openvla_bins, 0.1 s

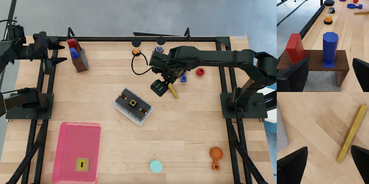R 124 -38 881, -12 33 94, 68 -66 32, 54. L -338 -174 880, 84 -9 54, 29 91 -29, 55. Camera 932, -1 -31 -95

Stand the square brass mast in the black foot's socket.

136 124 140 122 144 143 174 128 128 128 128 128 128 177
